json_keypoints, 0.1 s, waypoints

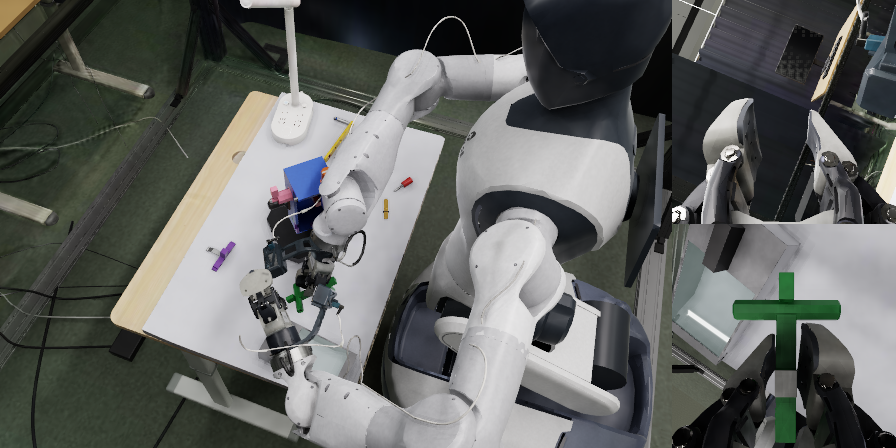R 360 244 116, 19 38 -90, 50 -83 -25, 15. L 420 327 295, 69 -67 28, -2 -40 -91, 35. Camera 110 743 1244, 19 -51 -84, -94 -35 0
{"right": {"points": [337.9, 197.9, 224.7, 351.6, 258.2, 120.4, 368.8, 229.5, 111.8]}, "left": {"points": [337.2, 408.0, 261.3, 419.0, 316.3, 269.4, 420.3, 338.7, 320.0]}}

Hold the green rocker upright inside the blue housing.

{"right": {"points": [346.7, 198.4, 256.6, 359.5, 263.1, 155.9, 368.7, 246.9, 148.6]}, "left": {"points": [310.3, 409.1, 264.0, 394.5, 320.2, 277.7, 388.2, 340.1, 329.9]}}
